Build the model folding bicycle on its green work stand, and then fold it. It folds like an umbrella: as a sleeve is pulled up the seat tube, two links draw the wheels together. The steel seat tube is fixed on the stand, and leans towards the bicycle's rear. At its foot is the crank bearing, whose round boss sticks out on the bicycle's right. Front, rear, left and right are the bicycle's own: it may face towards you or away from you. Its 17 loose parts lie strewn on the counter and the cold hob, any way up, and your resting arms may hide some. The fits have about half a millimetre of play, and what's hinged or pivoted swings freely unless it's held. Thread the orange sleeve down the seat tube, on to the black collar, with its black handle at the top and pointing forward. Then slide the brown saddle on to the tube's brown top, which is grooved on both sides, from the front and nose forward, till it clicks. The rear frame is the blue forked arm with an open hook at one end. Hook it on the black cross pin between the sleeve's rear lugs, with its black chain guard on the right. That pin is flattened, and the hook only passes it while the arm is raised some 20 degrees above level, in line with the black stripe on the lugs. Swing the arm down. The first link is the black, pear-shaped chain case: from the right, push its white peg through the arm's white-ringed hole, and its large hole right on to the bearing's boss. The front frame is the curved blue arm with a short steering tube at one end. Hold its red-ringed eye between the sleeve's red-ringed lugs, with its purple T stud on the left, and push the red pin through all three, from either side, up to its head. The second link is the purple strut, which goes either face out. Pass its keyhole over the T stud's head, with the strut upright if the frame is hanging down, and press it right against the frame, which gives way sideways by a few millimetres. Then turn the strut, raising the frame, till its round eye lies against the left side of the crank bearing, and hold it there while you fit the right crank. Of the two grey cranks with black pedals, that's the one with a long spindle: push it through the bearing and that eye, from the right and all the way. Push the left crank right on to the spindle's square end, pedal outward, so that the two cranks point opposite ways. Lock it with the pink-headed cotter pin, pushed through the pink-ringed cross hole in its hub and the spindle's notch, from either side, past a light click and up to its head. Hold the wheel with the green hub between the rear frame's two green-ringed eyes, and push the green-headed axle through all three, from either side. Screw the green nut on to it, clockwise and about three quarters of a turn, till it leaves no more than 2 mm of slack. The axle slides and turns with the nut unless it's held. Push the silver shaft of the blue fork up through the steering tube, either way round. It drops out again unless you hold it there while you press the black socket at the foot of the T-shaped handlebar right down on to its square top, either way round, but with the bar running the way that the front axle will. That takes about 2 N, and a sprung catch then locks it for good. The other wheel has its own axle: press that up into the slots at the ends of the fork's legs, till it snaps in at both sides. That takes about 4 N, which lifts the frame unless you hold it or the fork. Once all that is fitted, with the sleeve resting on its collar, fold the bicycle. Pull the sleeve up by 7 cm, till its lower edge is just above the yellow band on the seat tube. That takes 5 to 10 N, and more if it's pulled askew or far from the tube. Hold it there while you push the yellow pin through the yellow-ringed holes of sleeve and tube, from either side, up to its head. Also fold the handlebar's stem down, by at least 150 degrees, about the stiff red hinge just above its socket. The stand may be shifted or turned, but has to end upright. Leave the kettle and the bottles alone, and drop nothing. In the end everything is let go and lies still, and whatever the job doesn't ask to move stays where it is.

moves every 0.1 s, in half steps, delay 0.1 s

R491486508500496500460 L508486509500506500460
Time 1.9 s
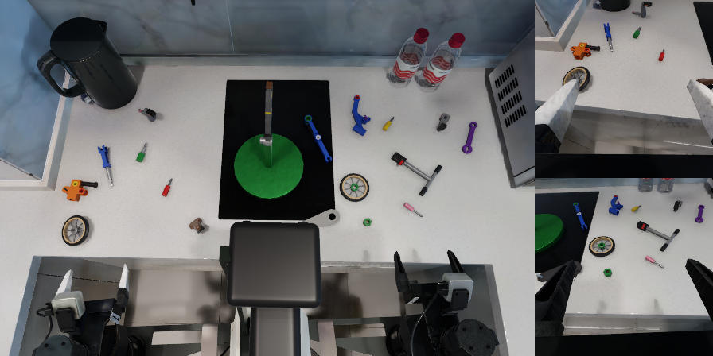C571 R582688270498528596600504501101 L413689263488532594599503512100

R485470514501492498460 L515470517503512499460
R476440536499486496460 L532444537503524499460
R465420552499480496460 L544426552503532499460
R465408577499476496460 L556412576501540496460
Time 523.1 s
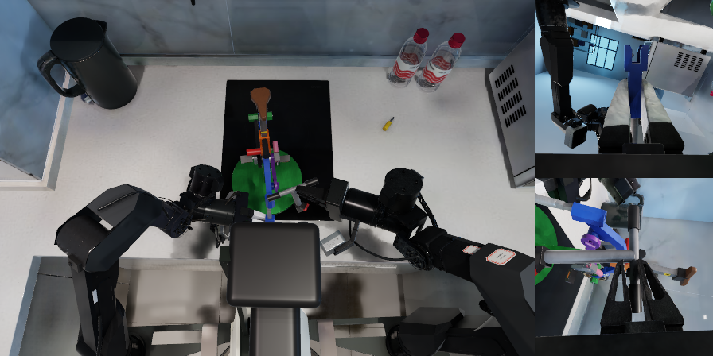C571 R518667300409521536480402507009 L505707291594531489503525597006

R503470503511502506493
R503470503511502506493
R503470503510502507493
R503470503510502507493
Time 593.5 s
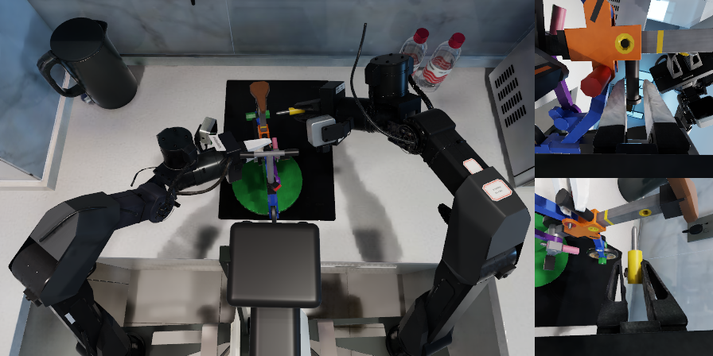C571 R516654336418546534486427567012 L503666324591515539507403522012

L489372507529498482490
L489404507523496486490
L489432507518496489490
L490434505521496488490
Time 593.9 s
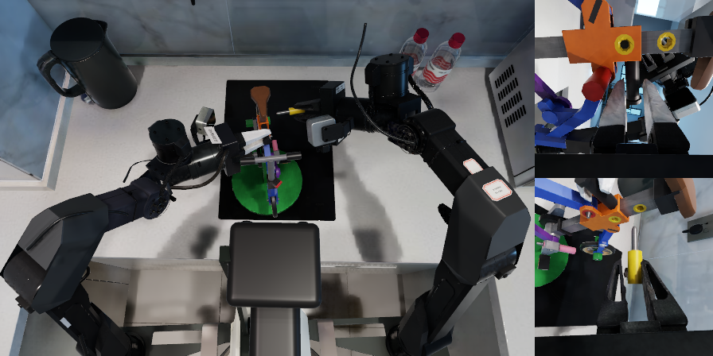C571 R516654336418546534486427567012 L503657324592510539504402517012

L490434505521496488490
L490434505518496489490
L490434505518496489490
L490436505518496489490
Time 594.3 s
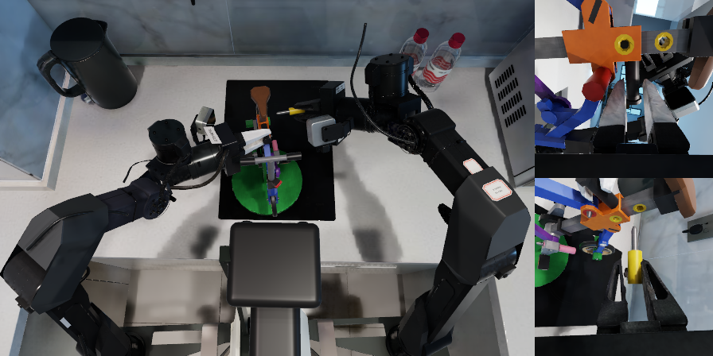C571 R516654336418546534486427567012 L503656324592509539503401517012

L490438505518496489490
L490438505518496489490
L489440507518496489490
L489442507518496491490
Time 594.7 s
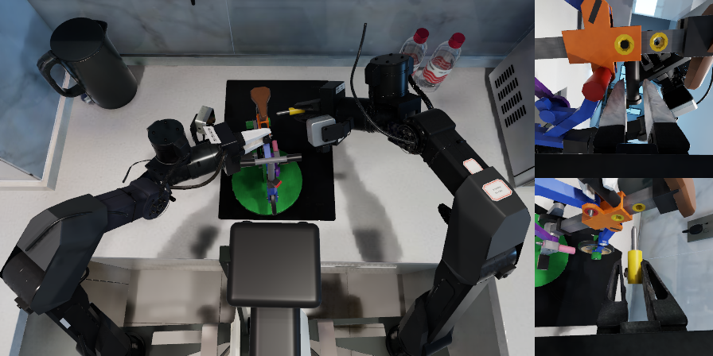C571 R516654336418546534486427567012 L503655324592508539502401516012

L489448507515496492490
L491454508513496492490
L490460505513496493490
L490462505513496493490
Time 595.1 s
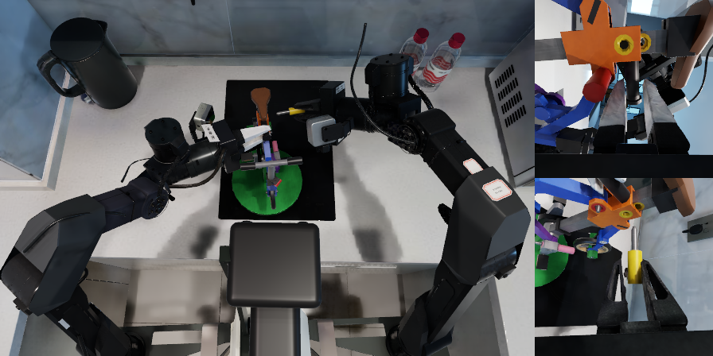C571 R516654336418546534486427567012 L503653324592506539501401514012

L490462505513496493490
L490462505513496493490
L492470504512492495490
L495478503512488495490
L495484503511486497490
L496486501509490499490
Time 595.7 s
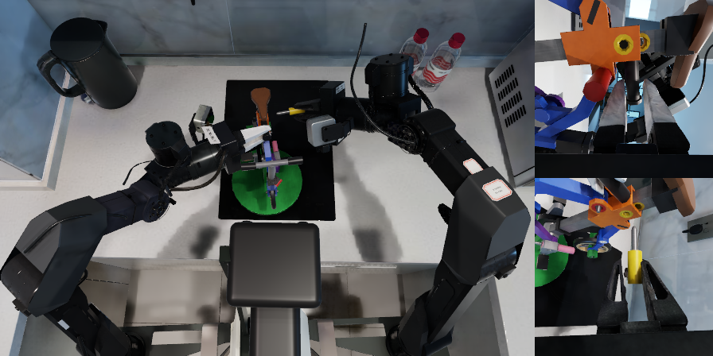C571 R516654336418546534486427567012 L503653324590505543500401512012

L495476503509494499490
L494468505509496497490
L494470505508498496490
L494466505508498496490
